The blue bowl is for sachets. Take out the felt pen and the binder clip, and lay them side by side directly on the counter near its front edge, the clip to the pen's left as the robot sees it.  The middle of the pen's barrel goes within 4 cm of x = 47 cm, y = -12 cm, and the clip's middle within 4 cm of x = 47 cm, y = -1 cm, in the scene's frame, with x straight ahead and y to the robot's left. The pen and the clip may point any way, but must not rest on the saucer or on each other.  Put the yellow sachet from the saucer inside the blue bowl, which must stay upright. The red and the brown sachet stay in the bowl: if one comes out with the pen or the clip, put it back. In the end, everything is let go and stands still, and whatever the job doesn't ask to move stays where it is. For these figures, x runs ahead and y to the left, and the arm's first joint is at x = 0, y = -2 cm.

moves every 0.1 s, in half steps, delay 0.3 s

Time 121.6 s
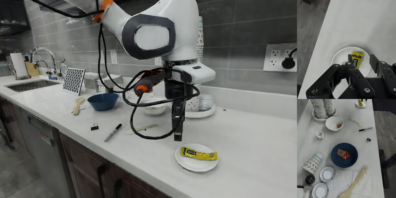C519 R524567357501600505524494597041e417452330

R543516486496514499500
R536516487496512499500
R532516490496510499500
R532516490496510499500
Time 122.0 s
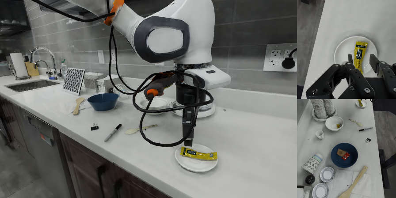C519 R529568354501600506529494595041e421455330

R530514489496510499500
R530514487496510501500
R525512490498510501500
R522510493498510499500
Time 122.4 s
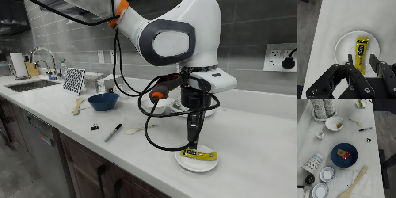C519 R532570353501600506531494595041e423457330

R517508496496508499500
R515506498496506499500
R513504497496506499500
R513504497496506499500
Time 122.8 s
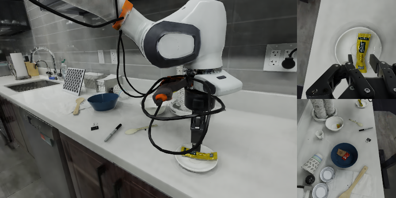C519 R534571352501600506532494595041e425458330

R511506497496506499500
R507506498
R504504499
hold
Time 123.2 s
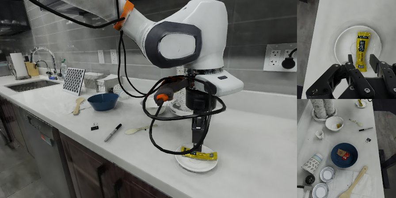C519 R535571352501600506533494594041e425459330

hold
R499498498
R497498495
R497498495
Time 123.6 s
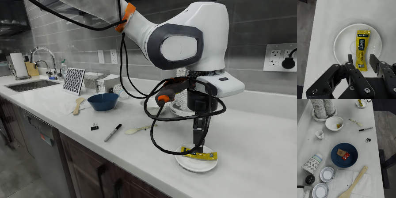C519 R536572352501600505535495594041e426460330

R497498495
R497498497
hold
hold
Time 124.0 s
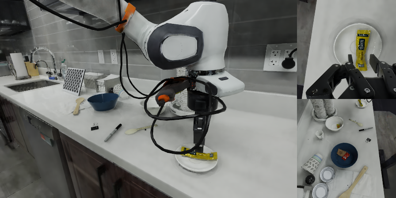C519 R536572352501600504535495594041e426460331

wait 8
R498506506
R501516511500504500500
R502524515
R504532517502506501500
R508540518
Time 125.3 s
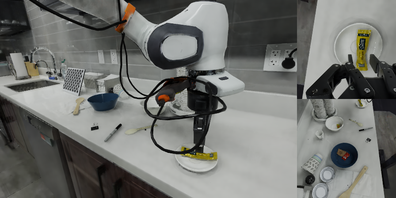C519 R536572352501600504535496594041e426460331

R511546515
R513548514
R517546513
R517538513
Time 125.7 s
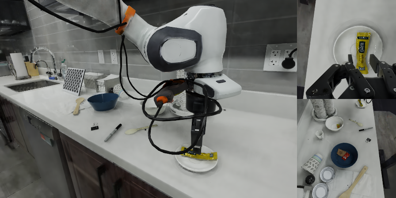C519 R534574353500600504537497593041e426460331

R517534515
R517532515503502495500
R517528515503502495500
R517530515
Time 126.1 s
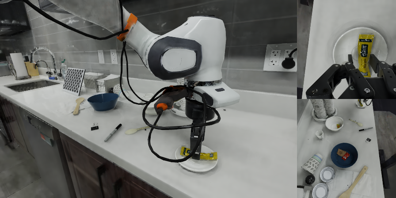C519 R534579353499600503537497593041e428462332

R515530514
R515526514
R515522512
R515518512
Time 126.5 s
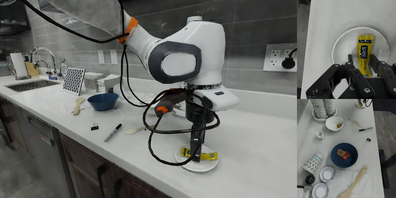C519 R534581353500600503538497593041e428463332

R515516512
R515516512
R515516512
R512516511
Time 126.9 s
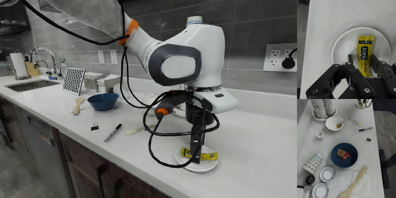C519 R534582353500600503538497593041e429463332

R508512510
R506506508
R505508505
R503508505
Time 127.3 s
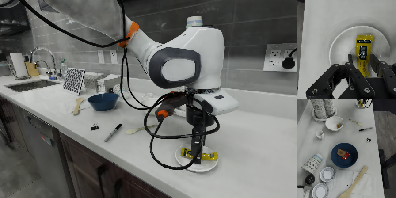C519 R536583354501600503538496593041e429464332

R503508505
R503508503
R501508502
R499508502
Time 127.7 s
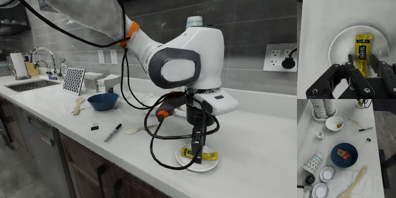C519 R536583354502600504538495592041e429464332

R500508500
R500508500
R500508500499498502460
R500508500499498502460
R498508499499498502463
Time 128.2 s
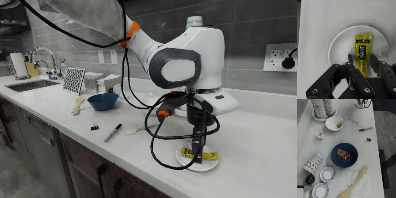C519 R536583354502600505539495592041e429464332

R496510499499498502473
R496510499499498502476
R496510499499498502476
R496510499499498502476
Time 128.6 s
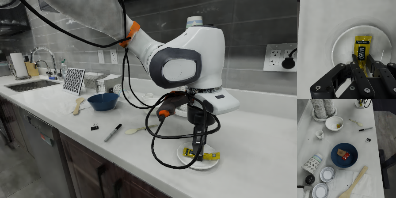C519 R537582355502600505539495592025e430464333

R496510499
R496510499
R496510499
R496510499
R496510499
R496510499
R496510499
R496510499
R496510499
R496510499
R496510499
R496510499
R490490506
R482472512
R459450539
R436426562
R420416570
R408414567
R403418555495502503490
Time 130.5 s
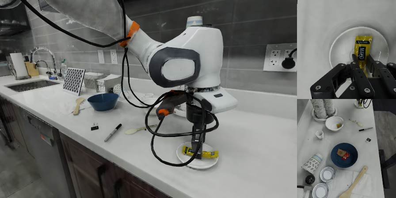C519 R536582358502600505538494592024e429464333

R419434526495502505490
R420442521493500504490
R420444521493500502490
R416444530491500502490
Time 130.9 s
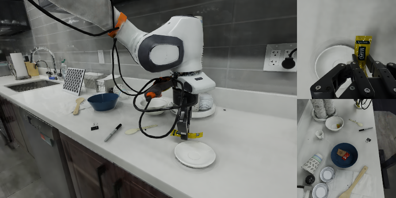C519 R528574372502600507538493592024e423459336

R427448520491500502490
R423448526491500502490
R421448527492500500490
R417446532492500500490
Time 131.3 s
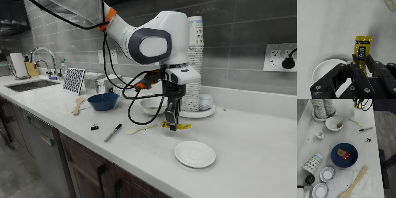C519 R519570381501600507538493592024e417454338

R429452519492500500490
R427450520494500500490
R424452522492500500490
R418450530492500500490
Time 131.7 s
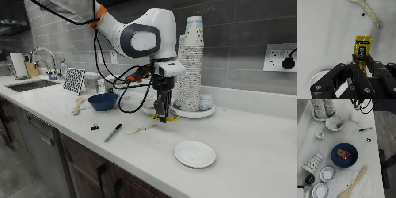C519 R512566390501600506538494592024e413451339

R429454519492498500490
R429454521492498500490
R428456523492500500490
R422454529492500500490
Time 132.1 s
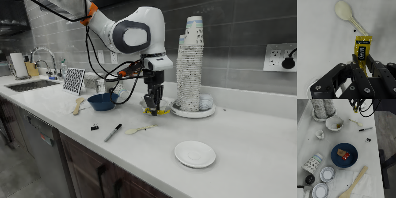C519 R504563399501600506538494592024e409449340

R434458516492500500490
R431458517492500500490
R431458519492500498490
R425458528492500498490
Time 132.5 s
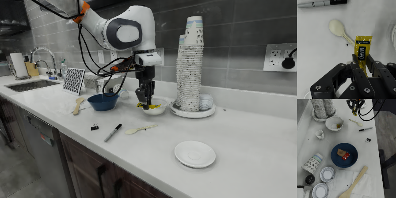C519 R497561406500600506538494592024e406448341

R436460515490500497490
R433460518490500497490
R433460520490500497490
R429460527492500498490
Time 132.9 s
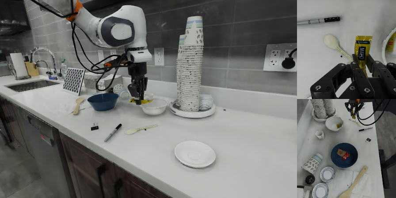C519 R489559415500600506538494592024e403447342

R443462514492500498490
R442462516490500497490
R441462520490500497490
R434460530490500497490
